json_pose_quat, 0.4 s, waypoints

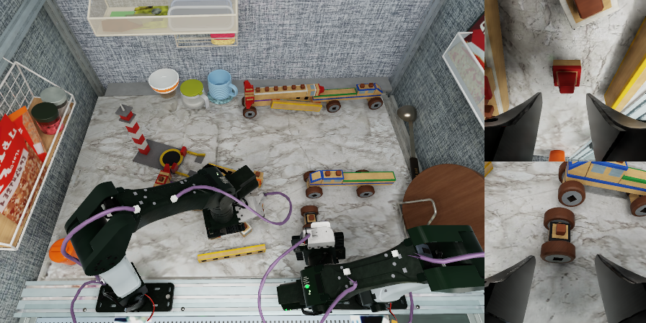R 144 -182 80, 97 -5 -25, 0 -97 23, 69. L 175 103 46, 1 -1 -100, -97 -23 -1, 49. Camera -117 3 859, 54 1 -84, -1 -100 -2
{"right": {"position": [0.144, -0.182, 0.080], "rotation": [0.090, 0.787, 0.072, 0.605], "gripper": 0.069}, "left": {"position": [0.175, 0.103, 0.046], "rotation": [0.001, 0.786, -0.619, 0.007], "gripper": 0.049}}

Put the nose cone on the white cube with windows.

{"right": {"position": [0.144, -0.179, 0.084], "rotation": [0.087, 0.784, 0.074, 0.611], "gripper": 0.070}, "left": {"position": [0.173, 0.103, 0.017], "rotation": [-0.001, 0.784, -0.620, 0.002], "gripper": 0.050}}
